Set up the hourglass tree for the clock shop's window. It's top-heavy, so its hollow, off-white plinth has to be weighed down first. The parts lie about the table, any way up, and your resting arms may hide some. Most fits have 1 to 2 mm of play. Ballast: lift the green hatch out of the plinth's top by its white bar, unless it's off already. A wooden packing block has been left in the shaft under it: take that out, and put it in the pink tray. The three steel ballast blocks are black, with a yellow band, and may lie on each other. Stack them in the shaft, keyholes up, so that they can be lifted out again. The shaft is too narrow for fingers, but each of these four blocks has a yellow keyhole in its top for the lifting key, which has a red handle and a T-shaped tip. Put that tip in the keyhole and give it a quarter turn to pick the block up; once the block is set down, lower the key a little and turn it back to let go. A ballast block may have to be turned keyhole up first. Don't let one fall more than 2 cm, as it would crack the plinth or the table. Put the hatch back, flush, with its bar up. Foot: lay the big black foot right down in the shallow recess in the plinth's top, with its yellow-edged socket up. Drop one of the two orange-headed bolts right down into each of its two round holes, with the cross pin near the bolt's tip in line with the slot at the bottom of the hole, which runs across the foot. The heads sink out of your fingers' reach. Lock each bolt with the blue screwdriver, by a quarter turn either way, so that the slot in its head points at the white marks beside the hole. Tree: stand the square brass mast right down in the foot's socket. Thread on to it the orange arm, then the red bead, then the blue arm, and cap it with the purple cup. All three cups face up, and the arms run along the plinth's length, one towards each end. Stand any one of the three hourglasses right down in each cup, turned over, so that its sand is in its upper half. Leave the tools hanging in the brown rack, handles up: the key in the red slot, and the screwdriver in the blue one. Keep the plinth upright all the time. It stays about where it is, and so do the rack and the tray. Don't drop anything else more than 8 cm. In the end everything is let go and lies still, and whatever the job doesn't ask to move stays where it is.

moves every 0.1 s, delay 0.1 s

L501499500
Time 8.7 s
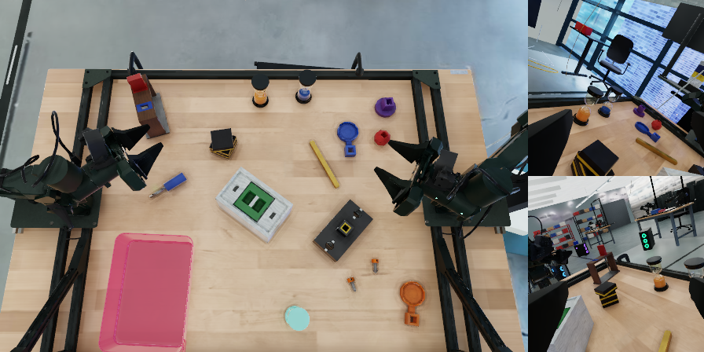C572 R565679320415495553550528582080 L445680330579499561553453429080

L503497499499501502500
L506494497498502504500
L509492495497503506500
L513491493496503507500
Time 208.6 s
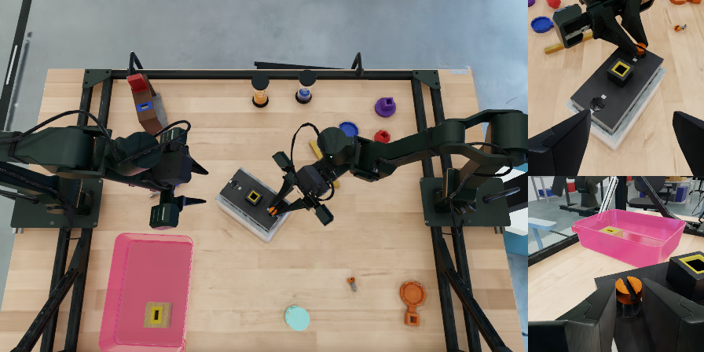C572 R509698292421523444442497581016 L475675300571570499499499400055

R500503499
R501503500
hold
hold
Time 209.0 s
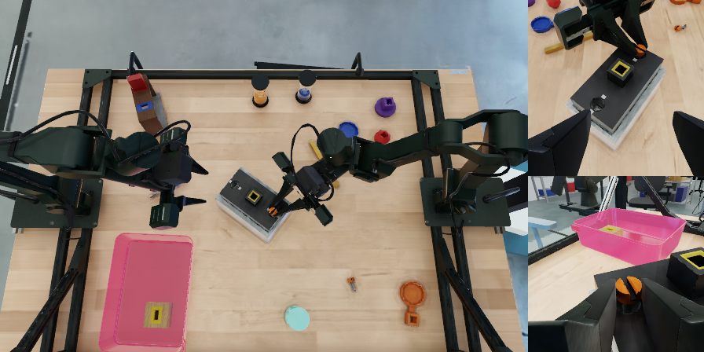C572 R509699292421523444442497581016 L475675300571570499499499400055

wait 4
R500500499499500501514
R500500500499500500512
R500500500500500500510
hold
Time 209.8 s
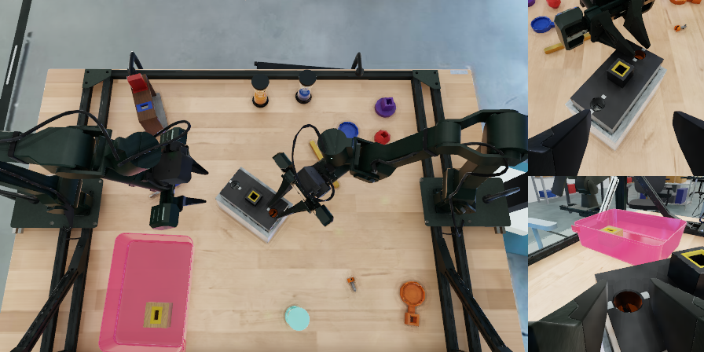C572 R509699292421523443441498581027 L475675300571570499499499400055

hold
hold
R503499503
R507497505
R509499506
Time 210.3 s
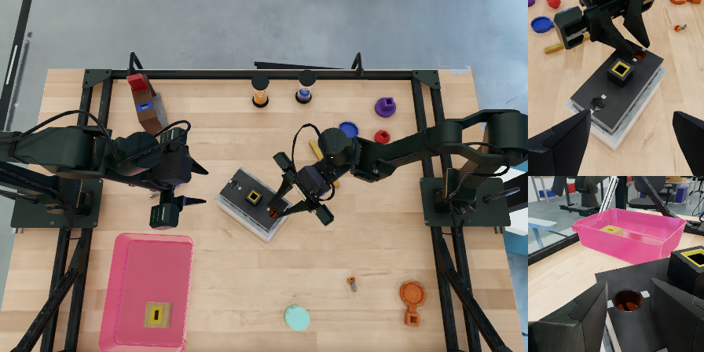C572 R510699293421523444442498581027 L475675300571570499499499400055

R508498506
R506499504
R505498504500500500527
R506498503500500500527
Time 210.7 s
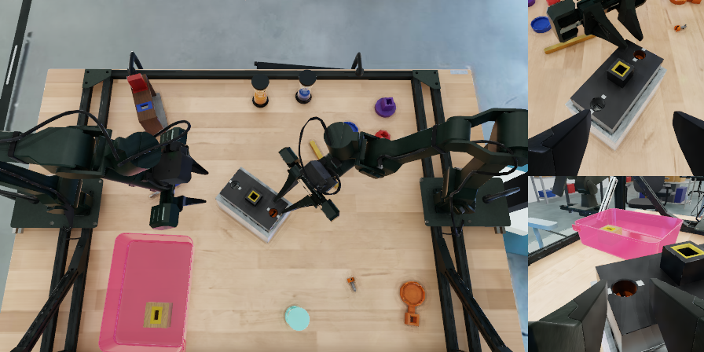C572 R513698295421523444442498581032 L475675300571570499499499400055

R506498503500500500517
R505499503
R504498502
R504498502
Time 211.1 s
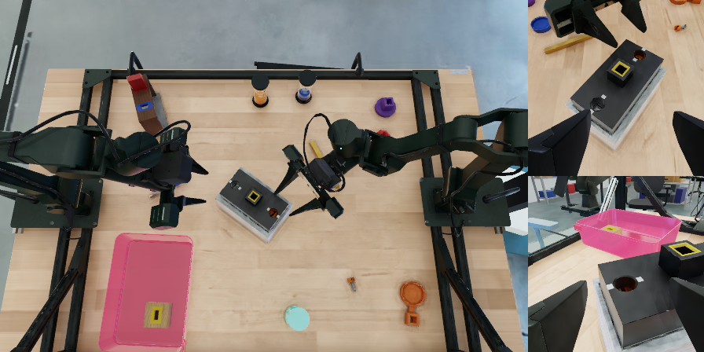C572 R515697296420522444442498581054 L475675300571570499499499400055

R504498503
R504499503
R503499502
R502499501
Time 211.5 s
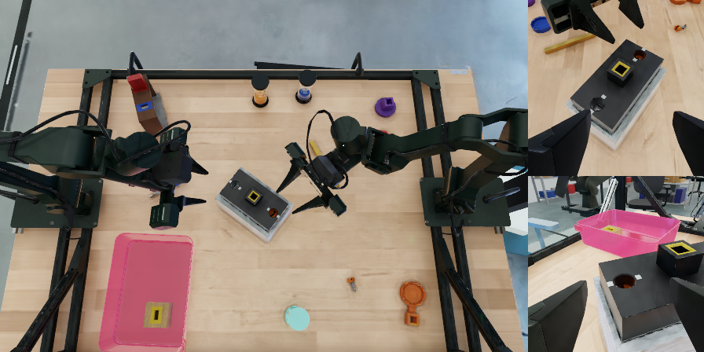C572 R516696297420522444442498581054 L475675300571570499499499400055

R502496501
R502494501
R502493501
R502493501
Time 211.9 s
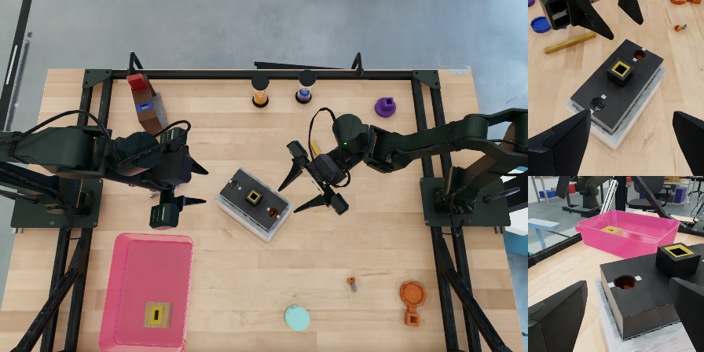C572 R517695298421522444442498581054 L475675300571570499499499400055

R501495500
hold
hold
hold
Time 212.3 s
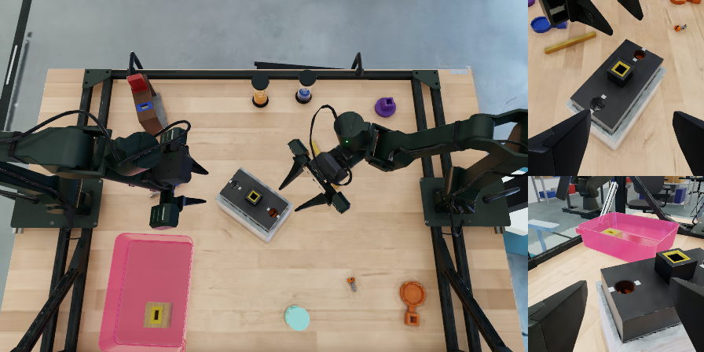C572 R517693298421522444442498581054 L475675300571570499499499400055

R500502501501500499500
R502508502504499498500
R505516503508499497500
R507524505511498496500
R511529505513497495500
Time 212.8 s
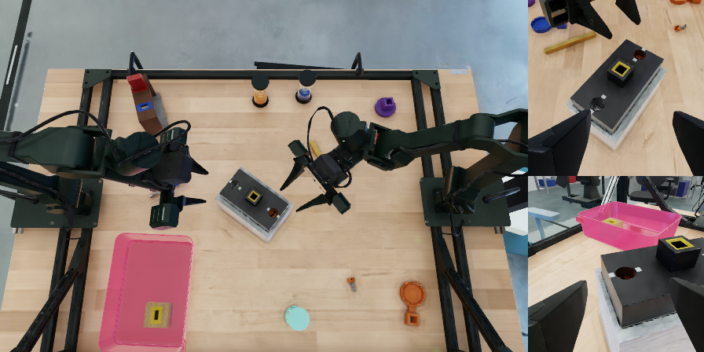C572 R519697299422529444440493580054 L475675300571570499499499400055

R514533505514496494500
R517533504514494493500
R519532503514493493500
R519528502512493493500
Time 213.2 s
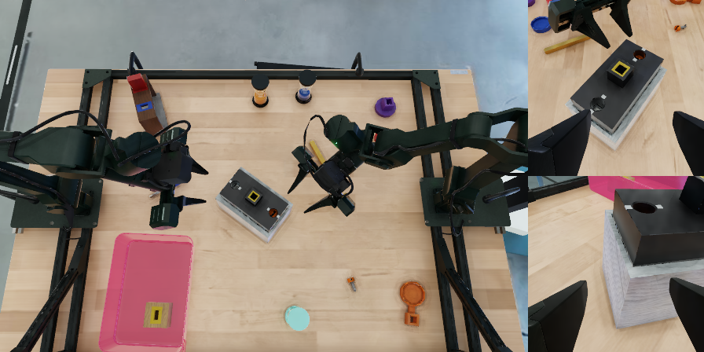C572 R524710301429545446434484573054 L475675300571570499499499400055

R518524502511493494500
R515518501508494496500
R509511501505496498500
R504504500
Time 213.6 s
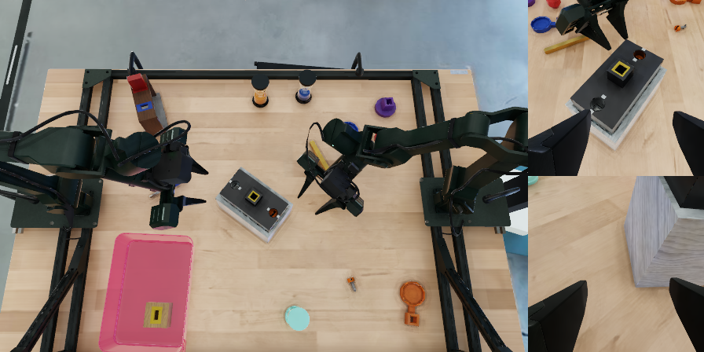C572 R531718301437557447426478564054 L475675300571570499499499400055

R502501500
hold
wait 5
R501501497500498499500
R505505488500493498500
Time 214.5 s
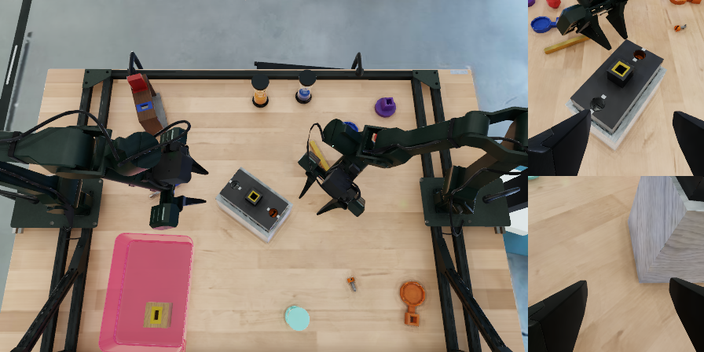C572 R532719301438558447426479563054 L475675300571570499499499400055

R511510476501486496500
R517512467500479494500
R523512461499474494500
R528511458498472494500
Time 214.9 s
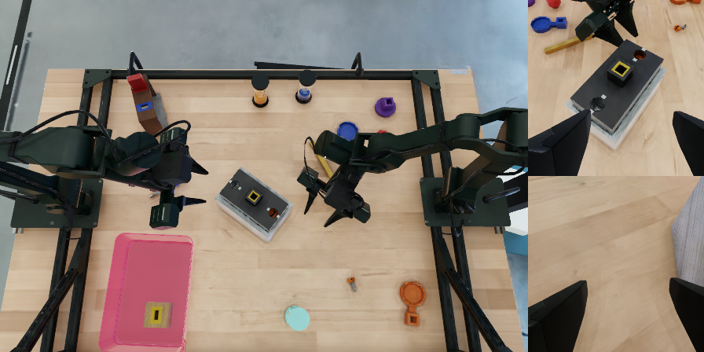C572 R537722292455561436413483546054 L475675300571570499499499400055

R531508458497471495500
R532503461496472495500
R531500466495474496500
R528499472495479496500
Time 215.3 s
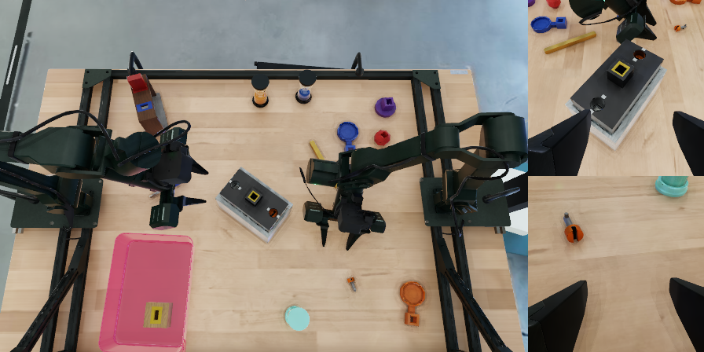C572 R550725276488560421401491508054 L475675300571570499499499400055

R520498480495484498500
R513498488497490498500
R505499495499496499500
hold
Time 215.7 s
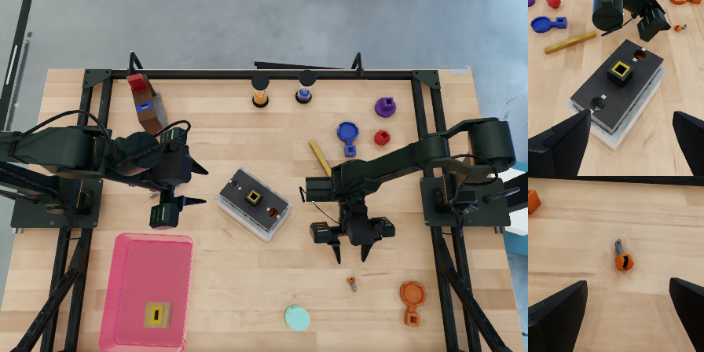C572 R557724269506556417401494489054 L475675300571570499499499400055

hold
hold
hold
R500502495506497501481
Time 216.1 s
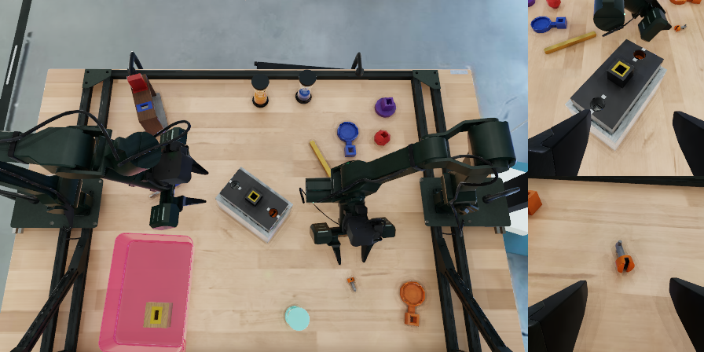C572 R557724269506556417401494489054 L475675300571570499499499400055

R498504490512493502481
R498504487516491502488
R498504487516491502500
R499506489510495501500
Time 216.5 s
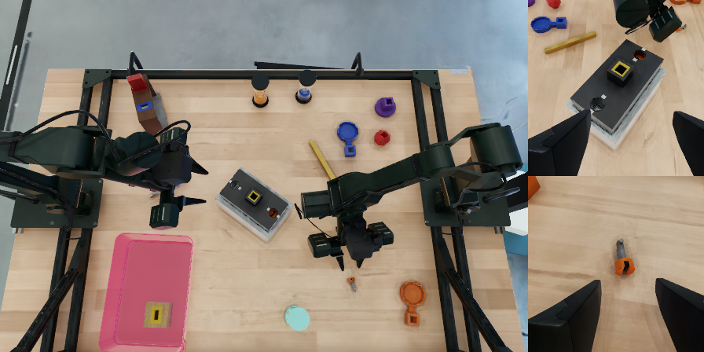C572 R557726266511567426402494480035 L475675300571570499499499400055

R500509490503499500500
R501511491
R502510490
R501506494
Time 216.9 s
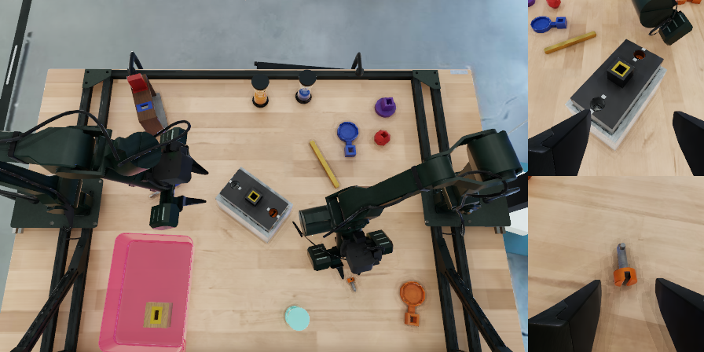C572 R557729262513573433403496476035 L475675300571570499499499400055

R501504496
R501503497
R501504497
R500504496
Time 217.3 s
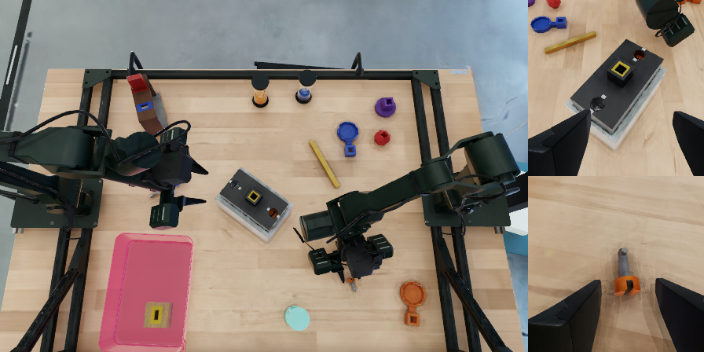C572 R558731260513573433403496476035 L475675300571570499499499400055

R500502498
R501501499
R501500500500500500464
R500500500500500500464
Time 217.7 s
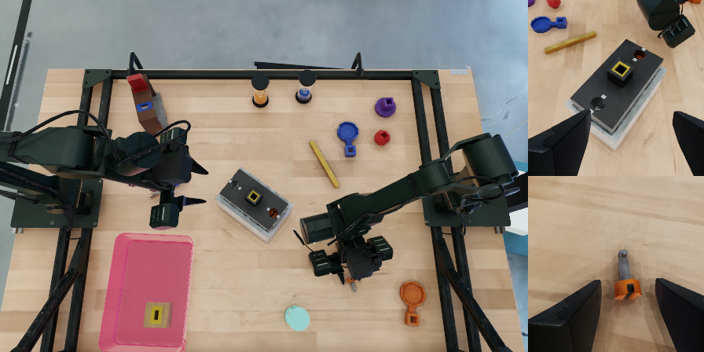C572 R558732259514573433403496476029 L475675300571570499499499400055

R500500499500500500478
R500500500500500500484
R500500500500500500484
R499499500500500500484
R500495500
R500490499
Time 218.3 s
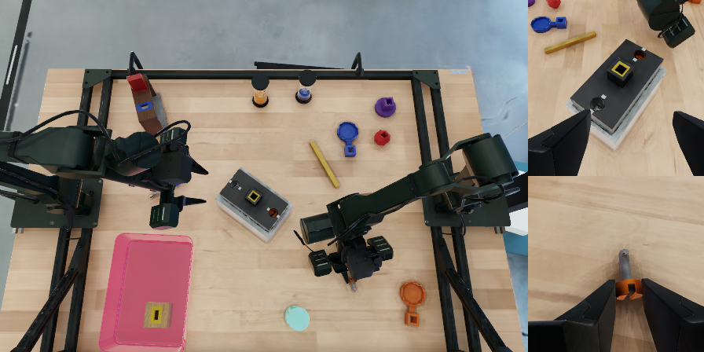C572 R558732259514573433403496476017 L475675300571570499499499400055

R500487500
R499487500
R500487500
R500487500
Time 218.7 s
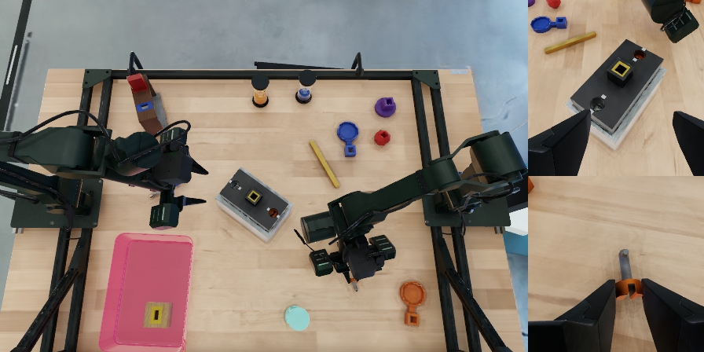C572 R558727259514573433403496476017 L475675300571570499499499400055

R500487499
R500487499
R500492500
R500497500
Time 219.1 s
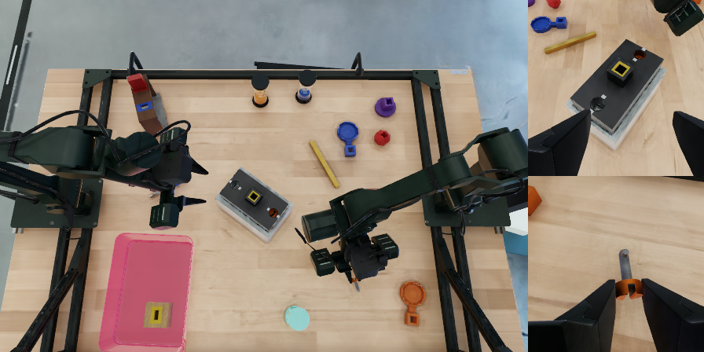C572 R558722259514573433403496476017 L475675300571570499499499400055

hold
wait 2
R500504501500505496490
R501512504500513489490
R501515505501516486490
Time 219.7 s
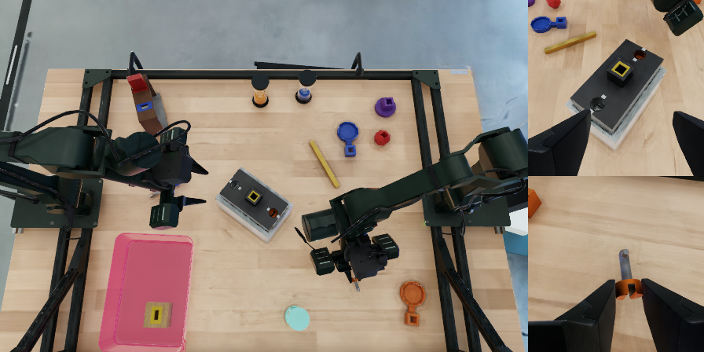C572 R558723259513573432402500480017 L475675300571570499499499400055

R501509503501509491490
R500502500500502498490
hold
hold
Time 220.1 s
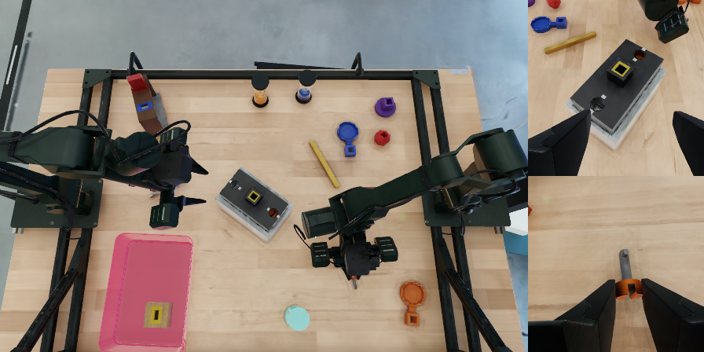C572 R558726260513572432401510492017 L475675300571570499499499400055

hold
hold
R500502500
R500504500500501501490
R500504500
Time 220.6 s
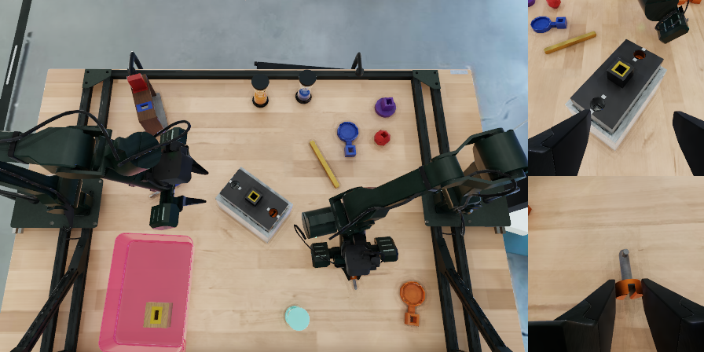C572 R559727260513572432401509492017 L475675300571570499499499400055

R500504500
R500504500500501501490
R500505500
R500503500
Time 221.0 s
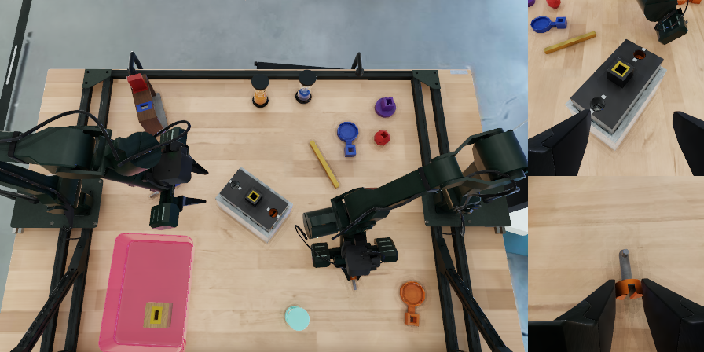C572 R558728260511572431401508493017 L475675300571570499499499400055

R500502501
R500503501
R500502500
R501503500
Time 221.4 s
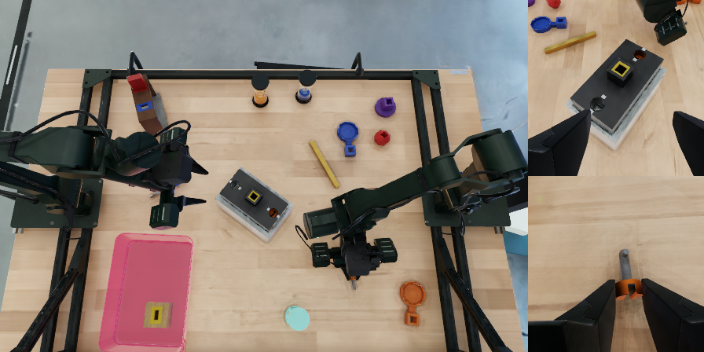C572 R558729260510572431401508493017 L475675300571570499499499400055

R500503500
R500502500
R500502500
R500503500
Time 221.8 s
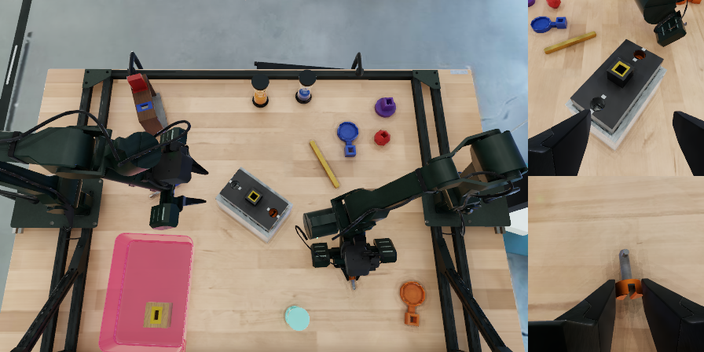C572 R558730260510572431401508493017 L475675300571570499499499400055

R501503500
R501503500
R500503501
R500503501
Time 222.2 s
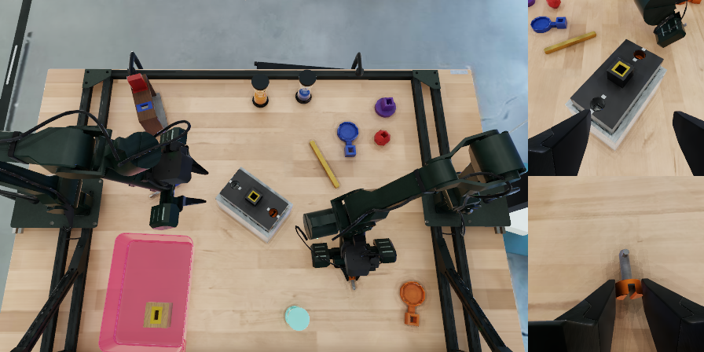C572 R559731260510572431401508493017 L475675300571570499499499400055

R500502500
R501503500
R500503500
hold
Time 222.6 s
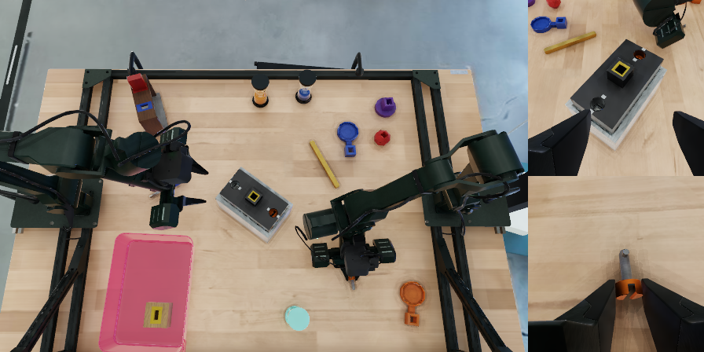C572 R559731260510572431401508493017 L475675300571570499499499400055

hold
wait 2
R500500500500500500514
R500500500500500500512
R500500500500500500510
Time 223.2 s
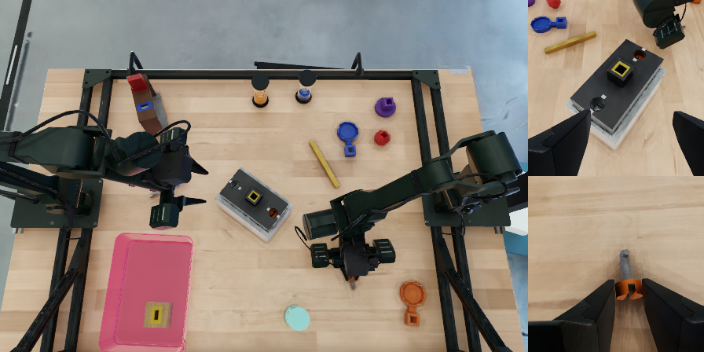C572 R559732260511572431401508493022 L475675300571570499499499400055

hold
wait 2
R500497503
R499493507
R499491508
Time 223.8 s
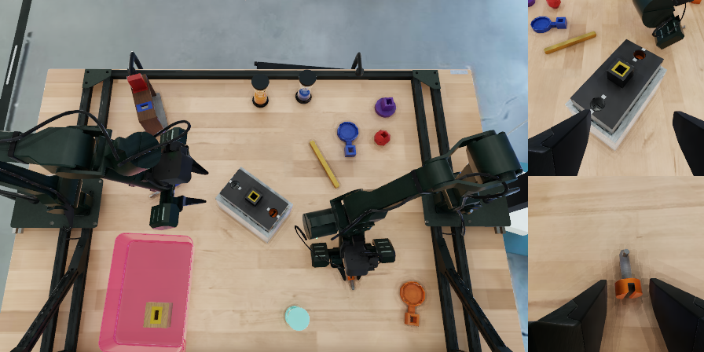C572 R558731261510572431401508493027 L475675300571570499499499400055

R499491508
R499491508500500501527
R499490509500500500527
R499490509500500500517
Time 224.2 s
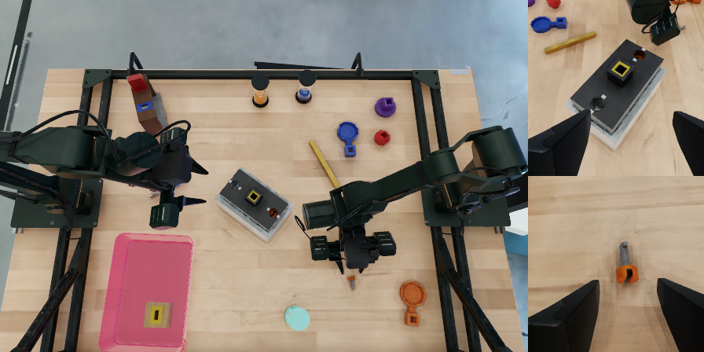C572 R558728264510572431401508493045 L475675300571570499499499400055

R498489509
R499493505
R500498502
hold
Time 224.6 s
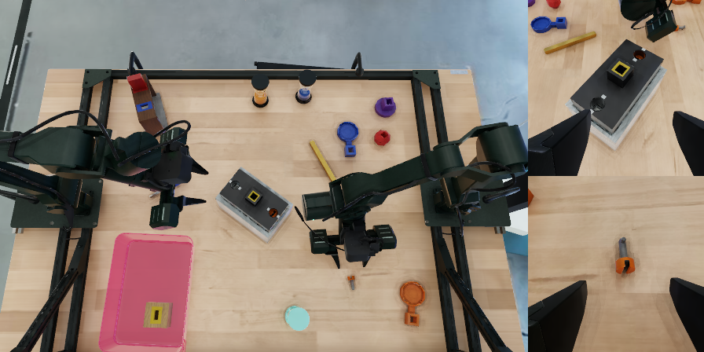C572 R557725267510572431401507493054 L475675300571570499499499400055

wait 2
R501500499502499499500
R500500497507498498500
R500499495515496498500
R500498494521495498500
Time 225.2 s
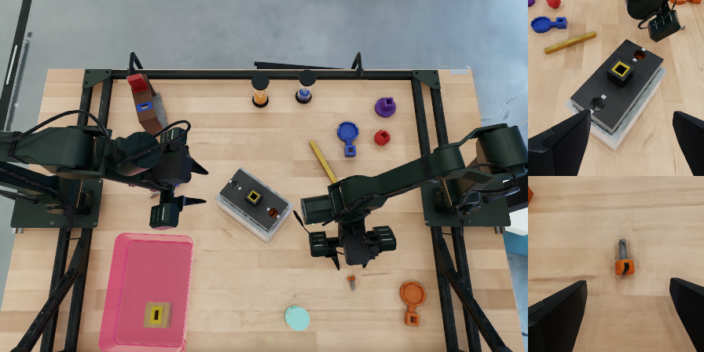C572 R557724266512576436401509491054 L475675300571570499499499400055

R499495494524495500500
R499491495525495502500
R498489496523495504500
R498489496518496504500
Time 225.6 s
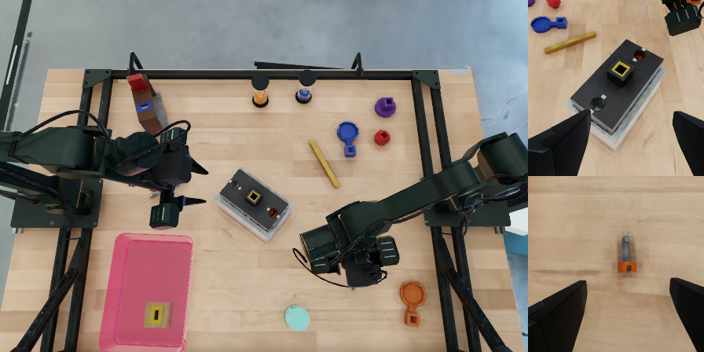C572 R557722264516592465402512487054 L475675300571570499499499400055

R499492498511498503500
R500496499505500501500
hold
hold
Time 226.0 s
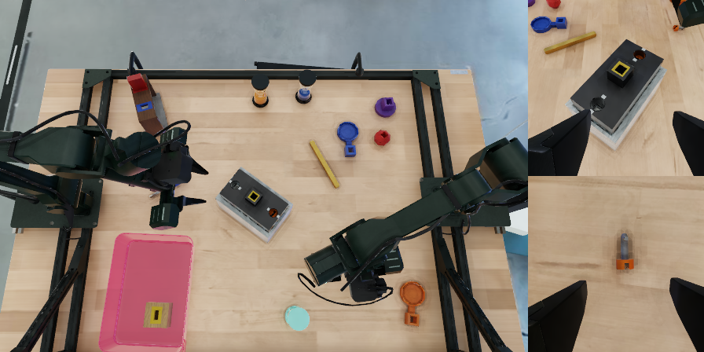C572 R557720263513597479401510486054 L475675300571570499499499400055

hold
hold
R500505501493500500488
R501510502486501500488
